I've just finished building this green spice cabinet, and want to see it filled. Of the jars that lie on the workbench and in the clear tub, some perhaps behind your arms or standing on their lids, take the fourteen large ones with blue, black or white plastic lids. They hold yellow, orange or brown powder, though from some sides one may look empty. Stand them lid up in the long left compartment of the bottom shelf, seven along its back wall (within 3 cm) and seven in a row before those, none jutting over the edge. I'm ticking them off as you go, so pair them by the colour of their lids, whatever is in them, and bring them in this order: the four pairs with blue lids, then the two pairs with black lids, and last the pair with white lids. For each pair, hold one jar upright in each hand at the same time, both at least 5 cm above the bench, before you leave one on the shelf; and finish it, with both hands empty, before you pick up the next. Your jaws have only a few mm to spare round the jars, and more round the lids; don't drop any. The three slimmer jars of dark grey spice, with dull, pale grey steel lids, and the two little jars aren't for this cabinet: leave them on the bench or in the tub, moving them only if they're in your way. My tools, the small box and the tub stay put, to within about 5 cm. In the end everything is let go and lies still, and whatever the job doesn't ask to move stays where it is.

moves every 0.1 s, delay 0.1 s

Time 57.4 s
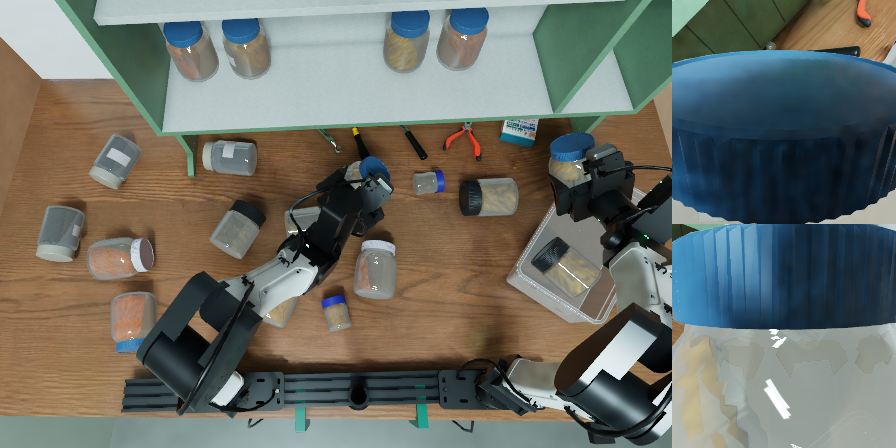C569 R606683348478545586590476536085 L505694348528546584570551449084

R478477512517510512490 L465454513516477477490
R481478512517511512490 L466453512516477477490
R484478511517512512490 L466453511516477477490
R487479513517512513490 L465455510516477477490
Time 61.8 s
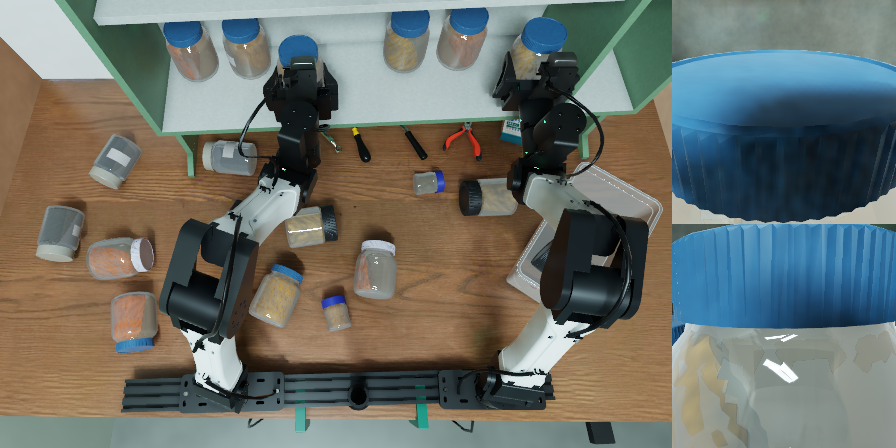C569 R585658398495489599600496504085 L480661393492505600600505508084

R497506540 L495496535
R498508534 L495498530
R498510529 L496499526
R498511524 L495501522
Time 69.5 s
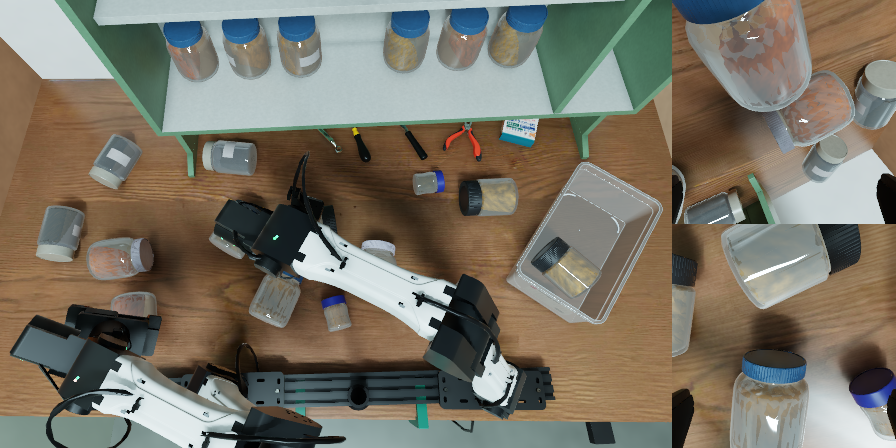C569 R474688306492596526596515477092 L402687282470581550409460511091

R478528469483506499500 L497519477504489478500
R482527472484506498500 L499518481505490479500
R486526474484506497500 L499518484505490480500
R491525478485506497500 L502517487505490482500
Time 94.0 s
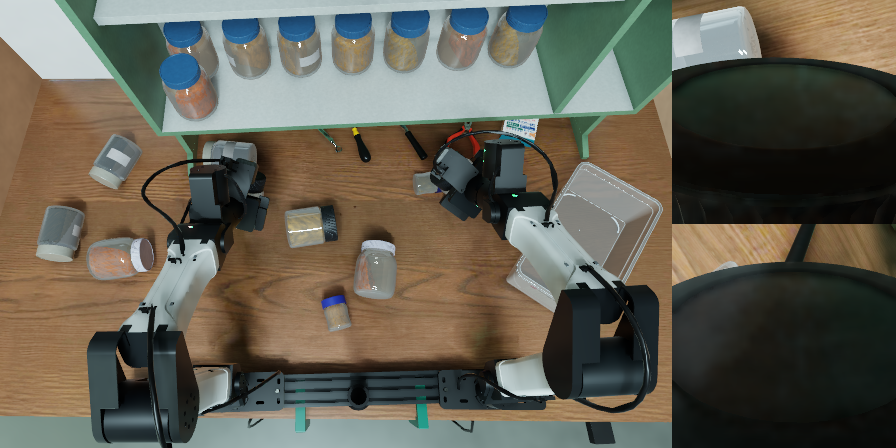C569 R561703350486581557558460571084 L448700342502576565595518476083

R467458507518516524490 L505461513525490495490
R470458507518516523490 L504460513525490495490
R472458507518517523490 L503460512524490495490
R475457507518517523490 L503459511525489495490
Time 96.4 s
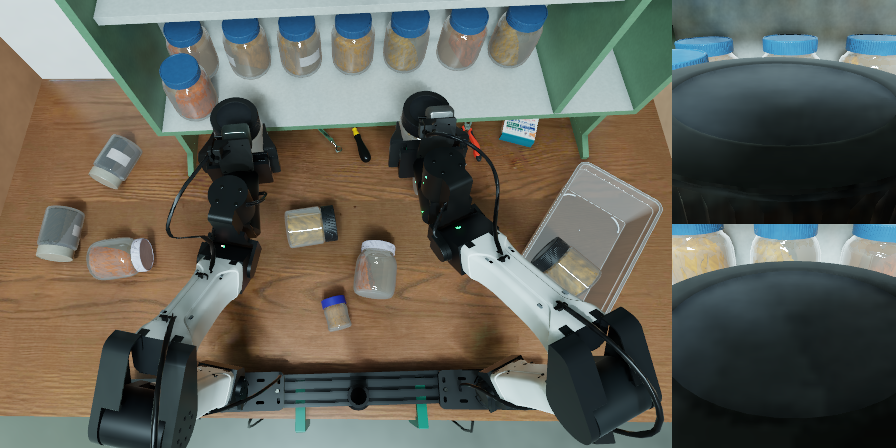C569 R533663362489523597599497512084 L454661359487506599599506513083

R499503500 L500502500
R499506500 L500504500
R499506500 L500503501
R499506500 L500504501
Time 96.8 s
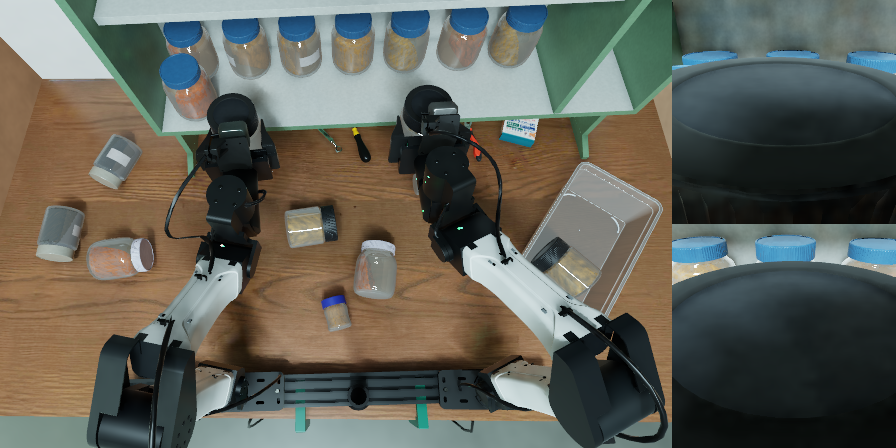C569 R533660362489521597599498511084 L454659358486504599599505514083

R499506501 L500504501
R499506501 L500504501
R499506501 L500504501
R500506501 L500504501
R499506501 L500504501
R499505501 L501504501
R500504500 L500503500
R500502500 L500502500
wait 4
R503501508 L499502507
R505501517500501500490 L498502515
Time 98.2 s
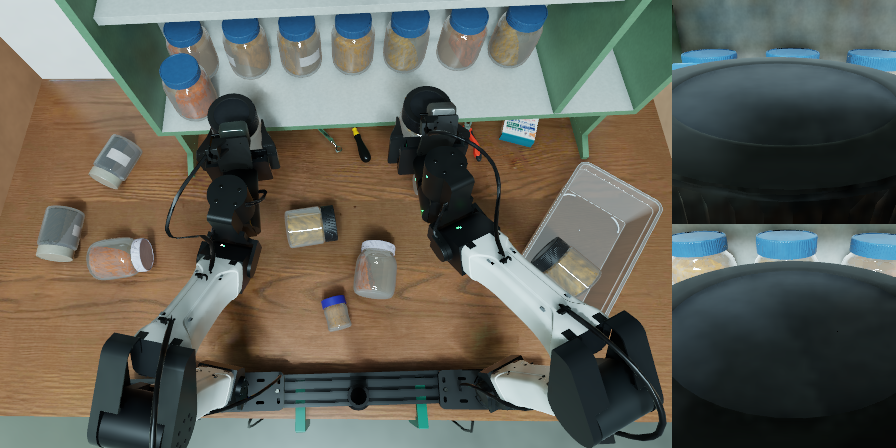C569 R533661362489522597599498511084 L454660359486505599599505514083

R504499528 L498501527
R504492537 L497494535501500499490
R504485541503501501490 L496489539503500498490
R504484541503501501490 L497489539503501498490
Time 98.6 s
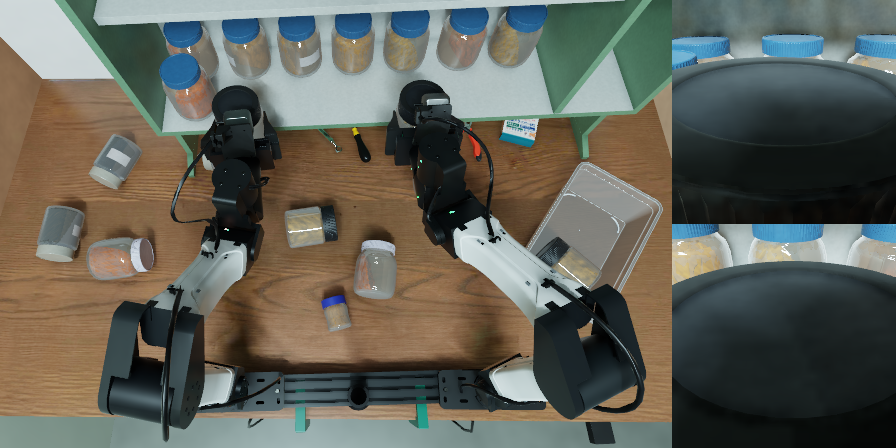C569 R532665370490525596599497511084 L454663367485507599599506514083

R503487537503500500490 L498492535502501499490
R503491534 L498493531
R503494528 L498495526
R503495525 L498497523
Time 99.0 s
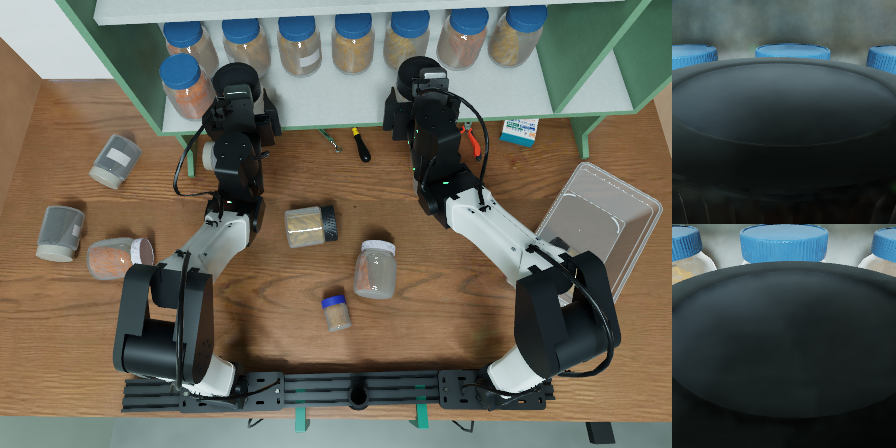C569 R532664381491524597599498510084 L453663378485506599599505514083

R502494520 L498499519
R502493518 L498499517
R503493515503499500490 L498498514
R503493514503499500490 L498497512
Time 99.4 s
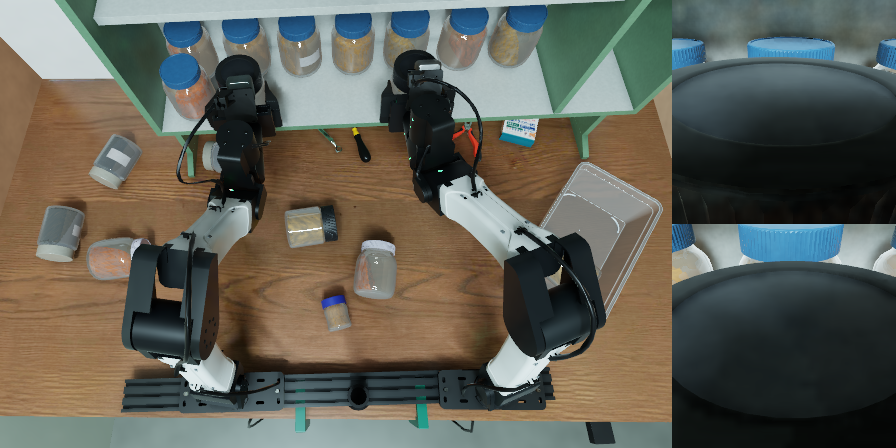C569 R531667387490525596599498511084 L453665384486507599599505514083

R504493513503500501490 L498496510503501499490
R503493512504500501490 L498495510503501499490
R504494511503500500490 L498496509
R505496511 L498497509
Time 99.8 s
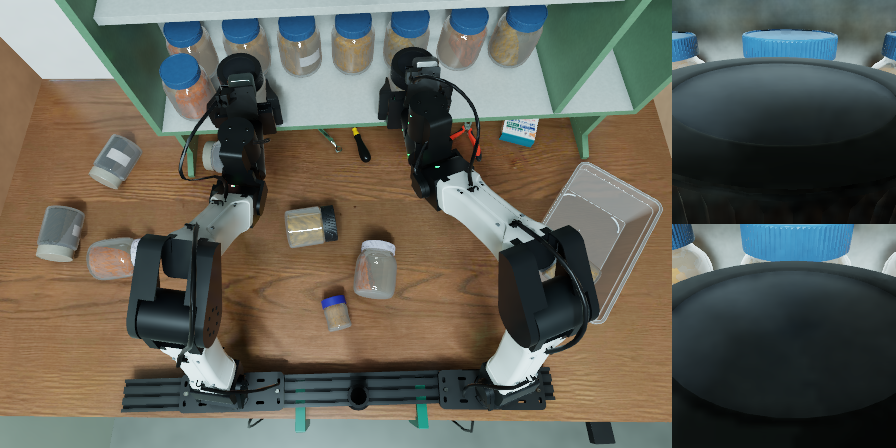C569 R530668389489524596599498512084 L453667386486507599599505514083

R505498511 L498497509
R506500511 L498497509
R506500509 L498497506
R506500507 L498497504
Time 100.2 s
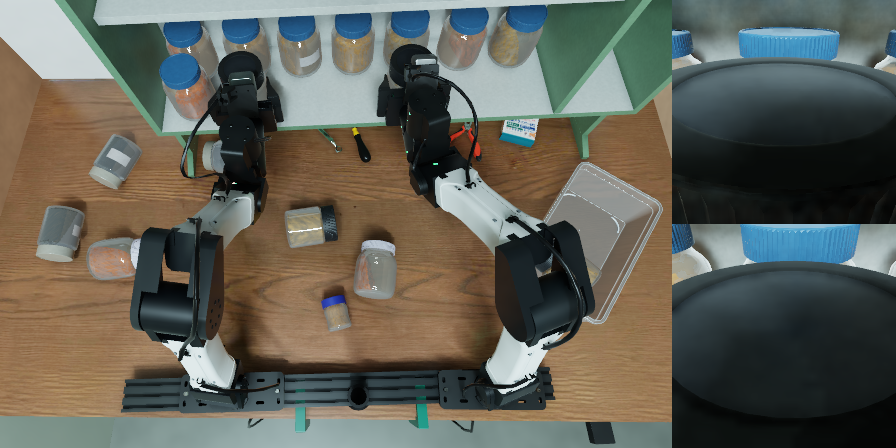C569 R529668391489523597599499512084 L453668388486506599599505514083

R507500506 L498497504
R507500506 L498497504
R506500504 L498497504
R504500502 L498497502
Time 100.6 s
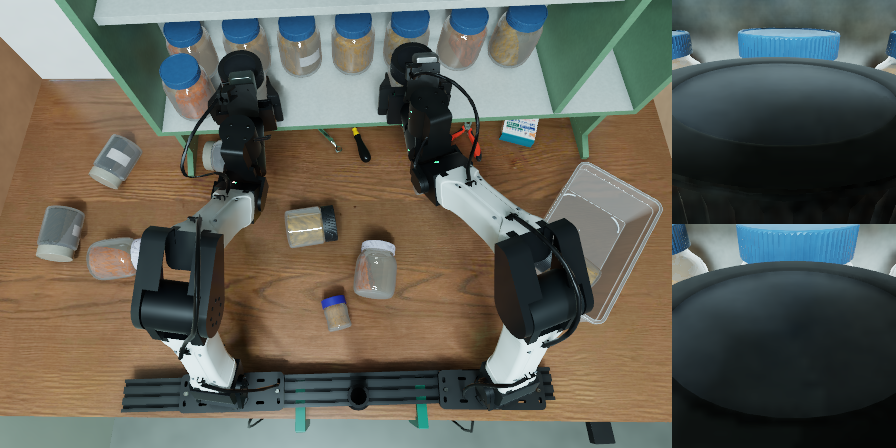C569 R530668392488522597599498512084 L453668389486506599599504513083

R502500501 L499497501
L500497501
L500497501
hold
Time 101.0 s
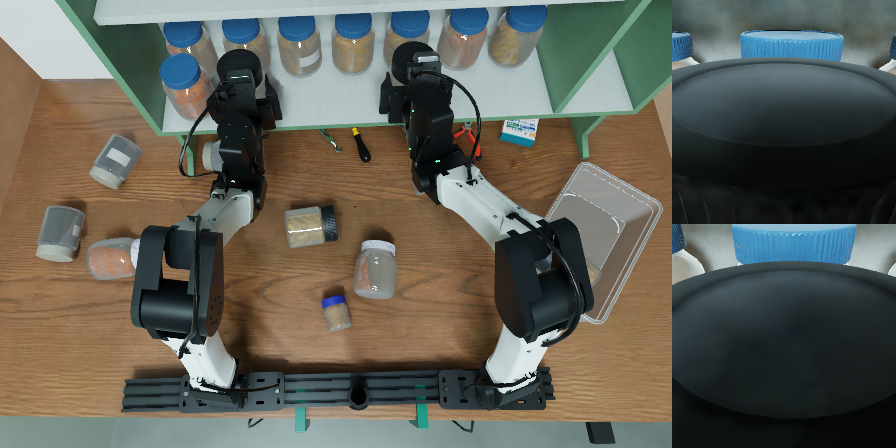C569 R530668392488522597599498512084 L452667389487505599599504513083

hold
hold
hold
R501500500500500500514 L500500499500500500514
R501500500500500500509 L500501499500500500510
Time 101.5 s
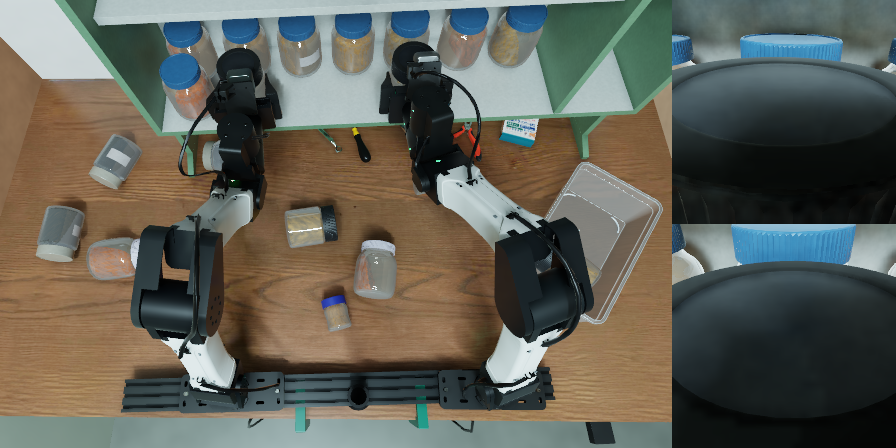C569 R531668392488522597599498512084 L452667389487505599599504513083

R499498490500500500507 L503499491500500500508
R495502478 L506506482
R496503465499499500500 L506508472497500500500
R498501456499500501500 L505510465497500500500
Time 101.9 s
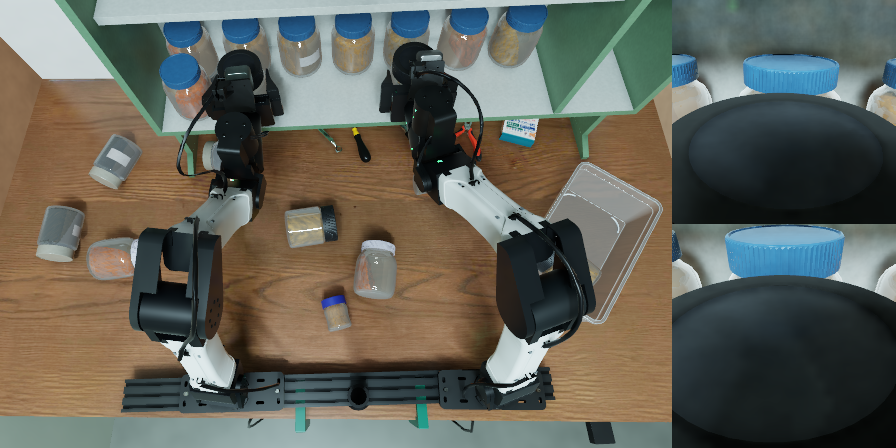C569 R532666391489521597599498512092 L452663388487501599599503513091

R499502451497498500500 L507513461495501501500
R500505449494497498500 L508517459494500502500
R509510451491495496500 L509520458490503506500
R516514454488494495500 L511525459486506510500
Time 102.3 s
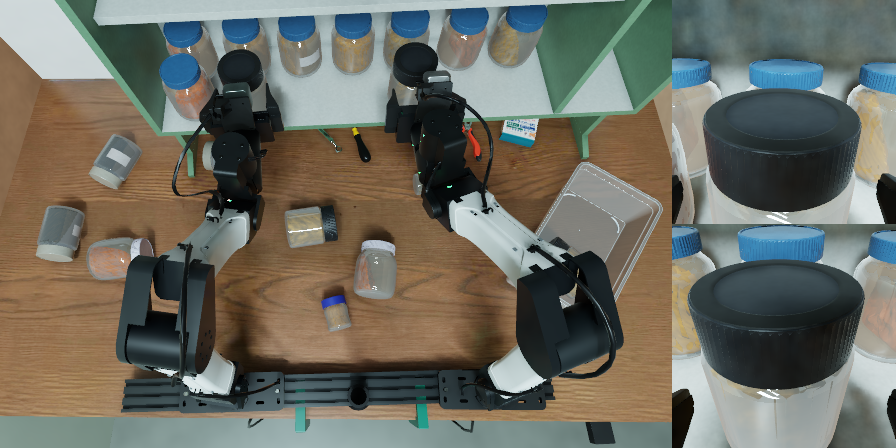C569 R534665378489522597599497512092 L454661378489501599599503511091

R519517458487492494500 L512527463483508513500
R522518461486491494500 L515526467483511515500
R523520462486490494500 L518527470483513516500
R521521463486489495500 L519529472484513517500
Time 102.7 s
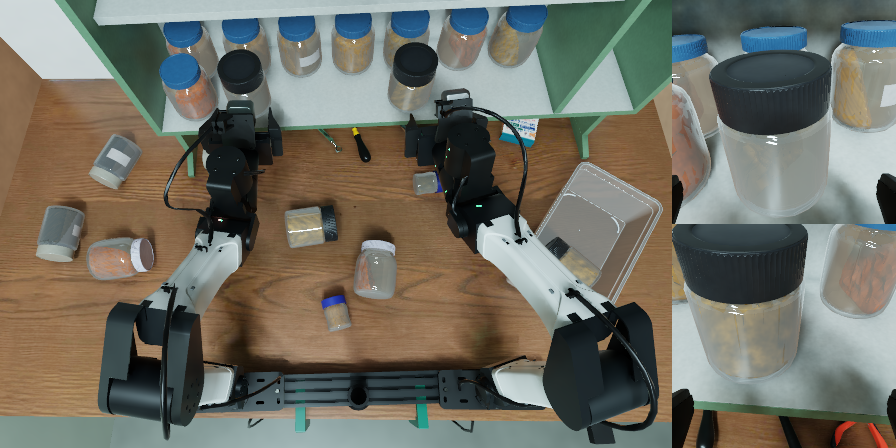C569 R542666366487536593598493517092 L455663367493515599599513505091

R521522465486488495500 L519530474484514517500
R520523465486487495500 L519531475483514517500
R520524466486487495500 L519532475483514517500
R520524466486487495500 L520529476485515516500
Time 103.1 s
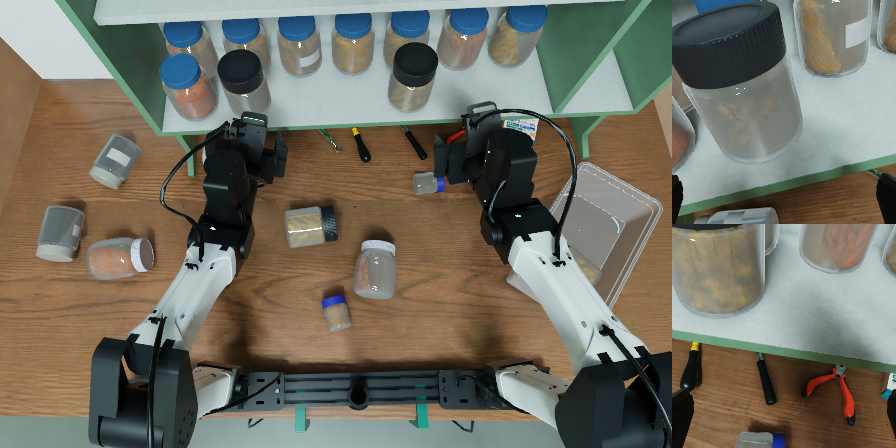C569 R554669357484549586597490524092 L458668360501531595596527490091

R520524466487487495500 L520525478486515516500
R520523466487487495500 L520522479486515516500
R520522466488487496500 L521518480487515516500
R519521467488487496500 L520515480488516515500
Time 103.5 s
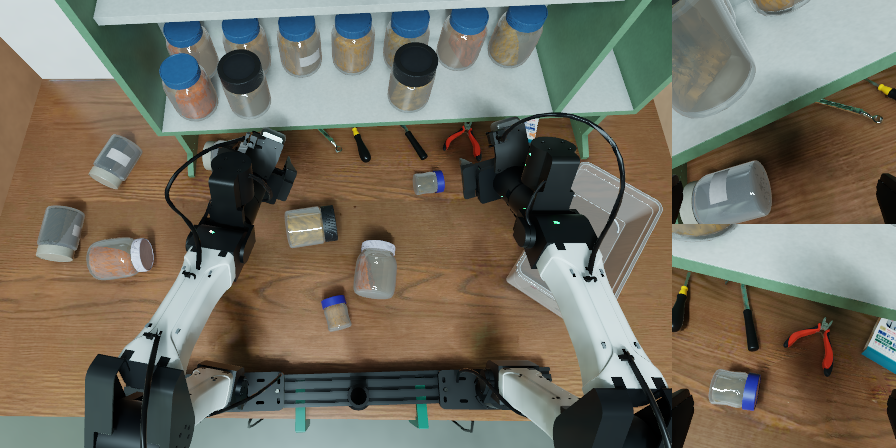C569 R566674347481562576594489532092 L462675353508549587589536472091

R519517468489487496500 L520516480488516515500
R519514470490486496500 L519517480488516515500
R520508473493486496500 L519518480488516515500
R520507474493486496500 L518519481487516515500
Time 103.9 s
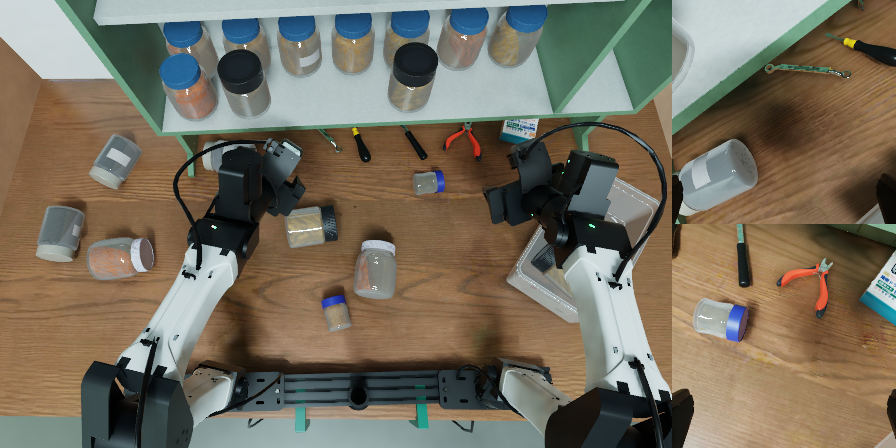C569 R577681337480574564591490540092 L466679347512562578579542455091

R520510474492487497500 L518521481486516515500
R520512475492487497500 L517524482486516515500
R521515475491487497500 L517527481485516515500
R521515475491486497500 L516528481485516516500
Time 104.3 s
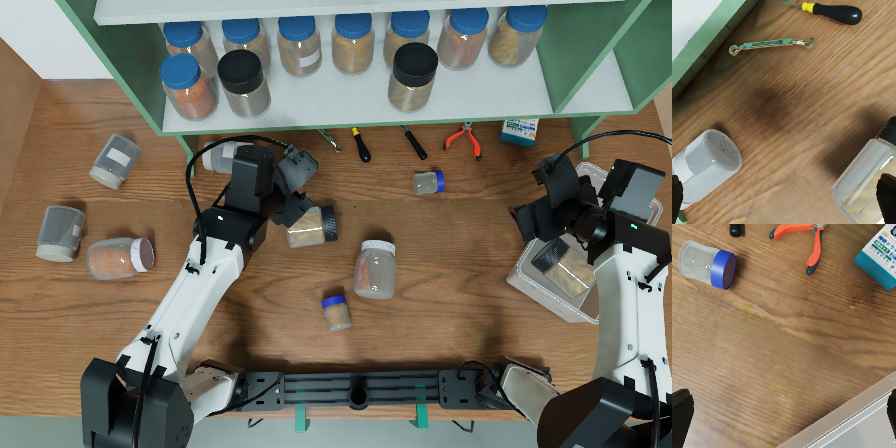C569 R588683328479581555588491547092 L470681342513574566566544439091

R522515476491486497500 L515527482485516516500
R522515476492486497500 L513526482485515516500
R522515475491486497500 L511526482486515516500
R522515475491486497500 L510525483486515516500
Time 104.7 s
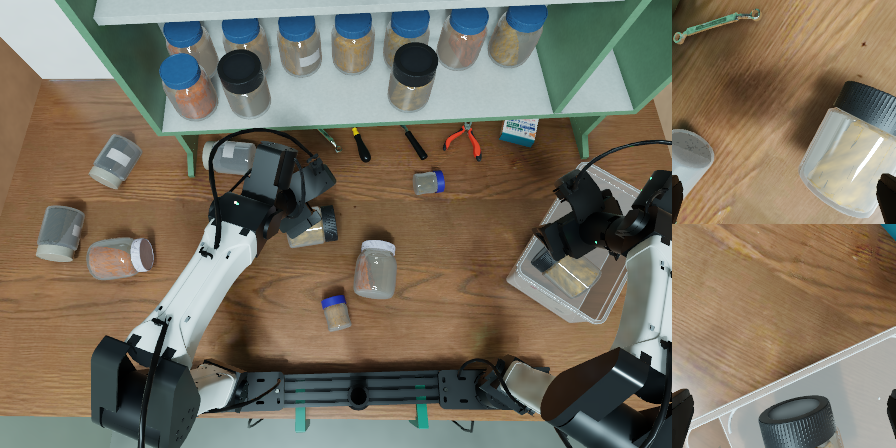C569 R600687319479588543583493555092 L475686337512585552550540423091

R523516476490486497500 L508525483486515517500
R524517474489487497500 L507525484485515517500
R523518474489487497500 L506526484485515517500
R522517475489487497500 L506526485486515517500
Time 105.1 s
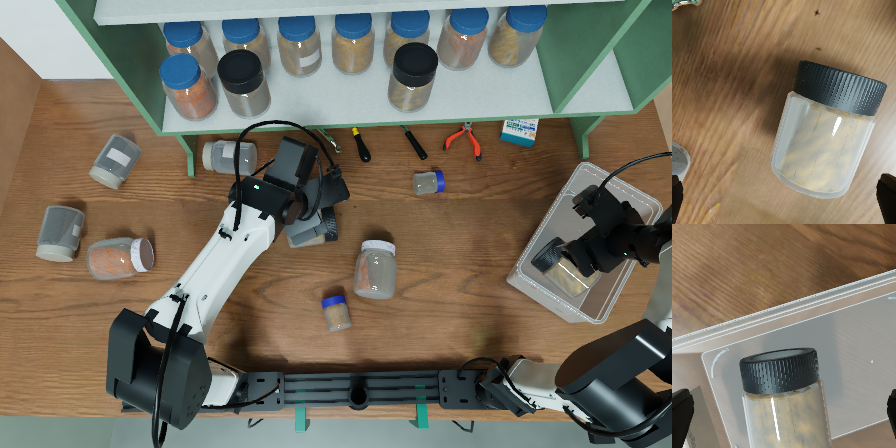C569 R611690312479592532577496563092 L478690333506593537534533412091

R517517478489488498500 L504524486487514516500
R513516481489489498500 L502521487487513515500
R509515483490490499500 L500520490490511513500
R506514484490491500500 L499520492492509510500
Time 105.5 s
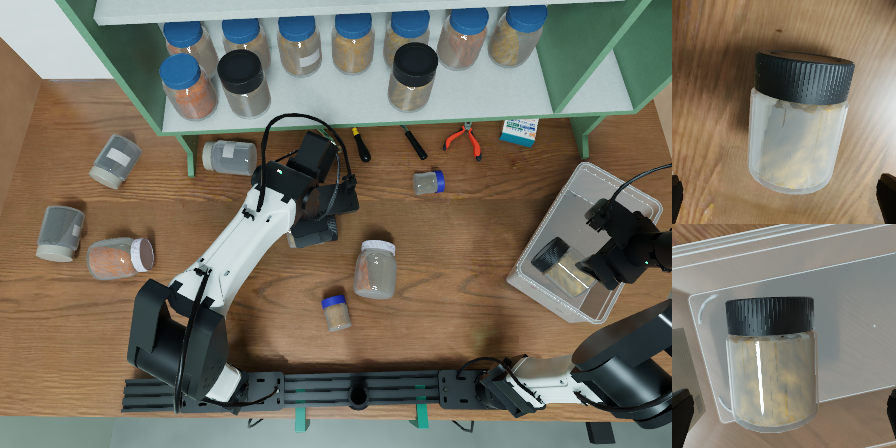C569 R619693306481596520571499571092 L481694331499597525520525405091

R501514487492493501500 L498520492494507508500
R497515491493495502500 L497520492495505507500
R493515494495497502500 L497519493496504506500
R491515495496498503500 L497520493496504506500
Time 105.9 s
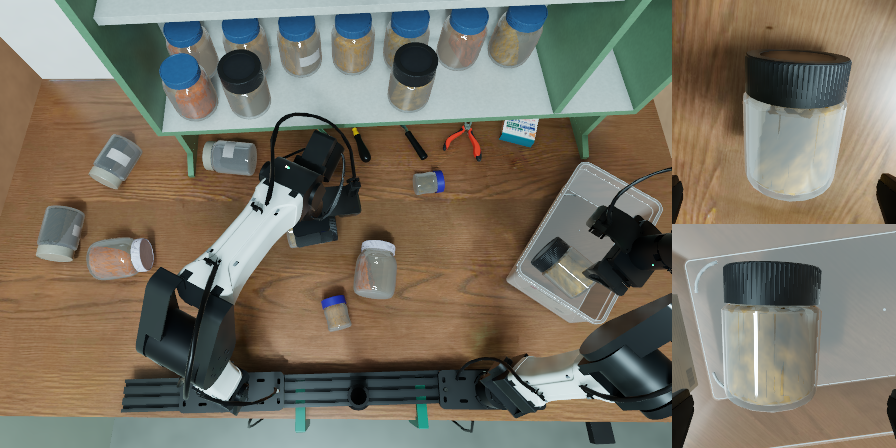C569 R623696303482597514567502575092 L481696332497597523515523404091

R489516496497499504500 L496522491495503506500
R486518495497499505500 L495524490495503506500
R483521494496499506500 L495525490494503506500
R482521494495499507500 L493527488494503506500
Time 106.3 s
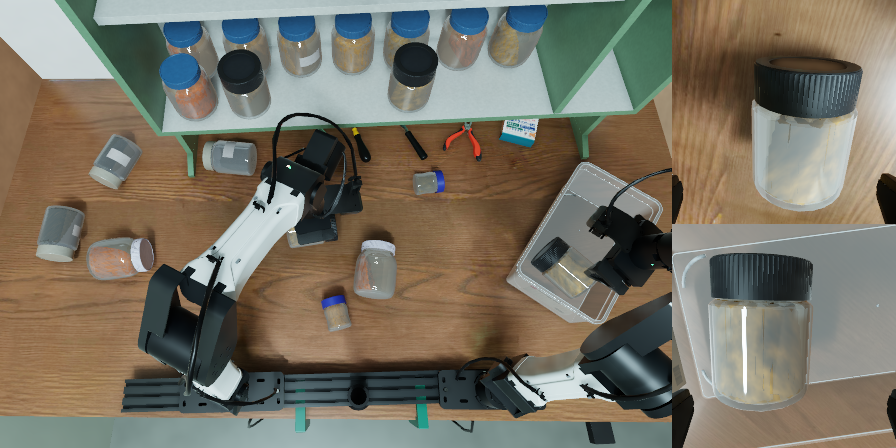C569 R624697304484598514566500575092 L482696334497597525515525404091

R483518493495499507500 L493526486493503507500
R484516493496499506500 L492524484493503507500
R484514493496499506500 L492523484493503507500
R483513493496499506500 L492522484493503506500
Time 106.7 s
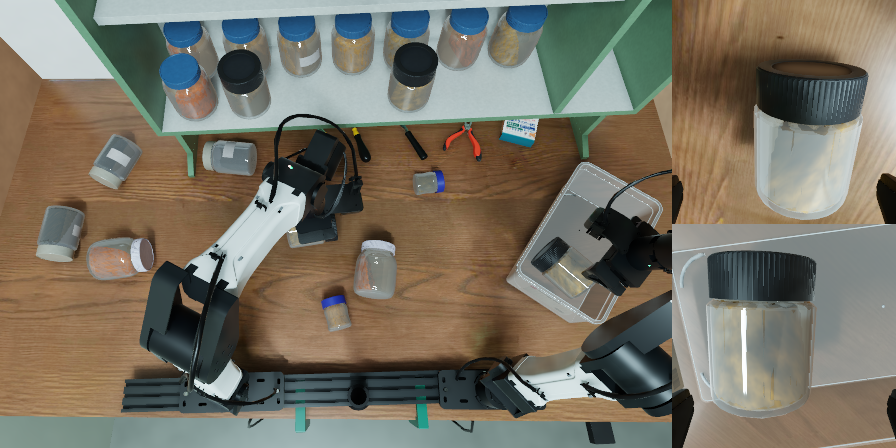C569 R624699304484598514566500575092 L482698334498597525514525404091

R483513493496499506500 L492522484493503506500
R483513493496499506500 L492522484493502506500
R487509495497499505500 L494517488495502505500
R491505498498499503500 L497510493497501504500
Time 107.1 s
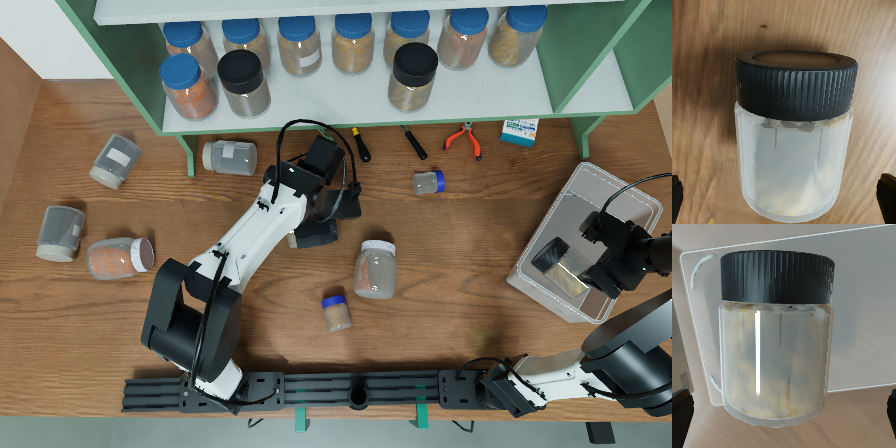C569 R622701303481598512566504575092 L481701332495598521512522403091

R494503500 L499504496
R496502500 L499501498
R498501500
hold
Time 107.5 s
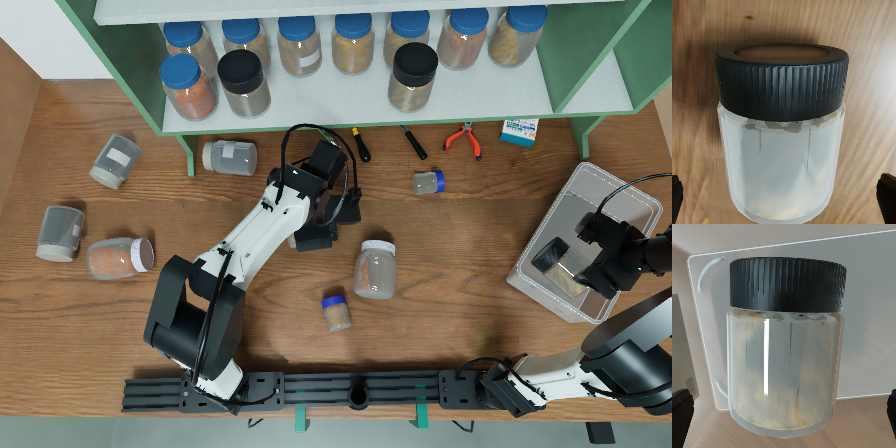C569 R621702302480597511565505576092 L480703331493598520511520403091

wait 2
R497508503501502501500 L499508503
R494516505502504501500 L498516506500499498500
R491526507501505502500 L498527508
R490531508501506502500 L498533507
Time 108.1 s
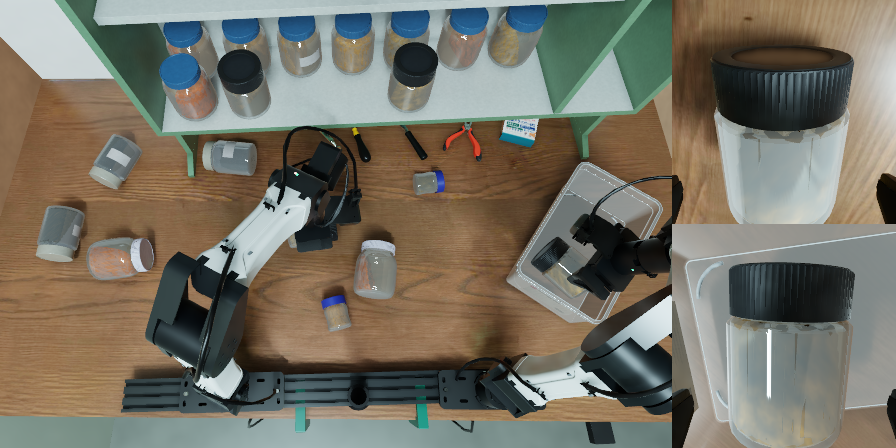C569 R619706303479597511566505575092 L480706331493598520511521403091

R491532508500505502500 L497533507
R492530506500503502500 L496531506
R495524505 L497525506
R496519504 L497520506
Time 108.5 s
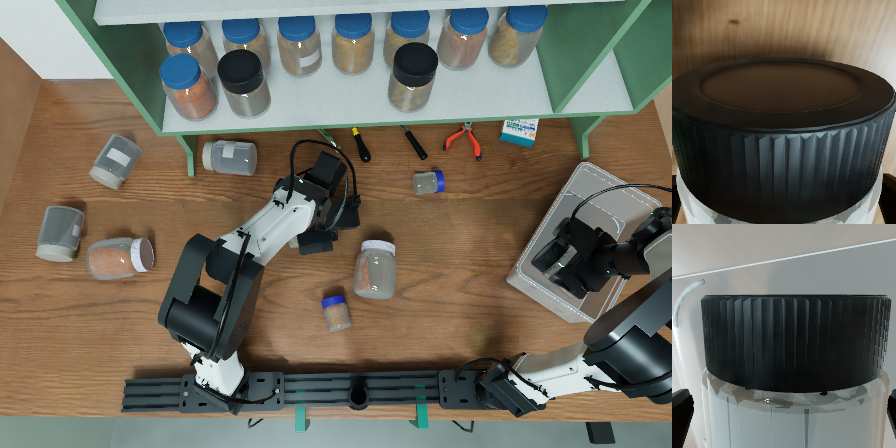C569 R616717305478597512569506573092 L480717333492598520511521403091

R498510504 L497511505
R500504503 L497505503
R502500503 L498501503
R502500502 L499500504
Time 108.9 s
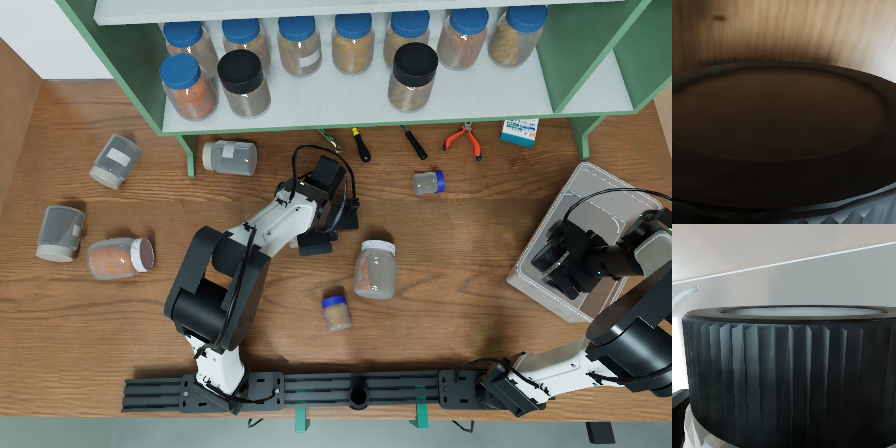C569 R615720306477597512569507572092 L480721333492598519510520403091

R502500502501501499476 L499500504501500498477
R502500502501501499476 L499500504501499498477
R500500501500501500487 L499500502500500498485
R500501500500501500486 L499501502500500498485
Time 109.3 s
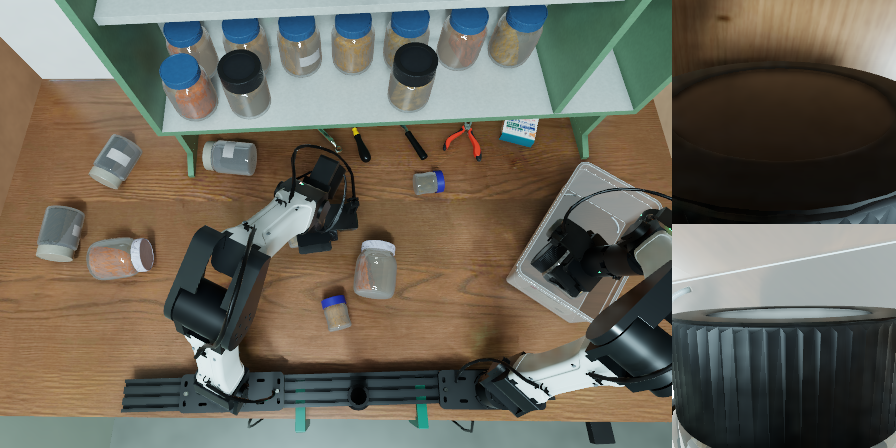C569 R615721306478597513569506572083 L480721334492598520510520403084

R502488502501500498486 L502487504502500498485
R505474504502500497490 L504474507503500498490
R508461505505501496490 L502465504505497495490
R515448508509501495490 L502457506509495492490
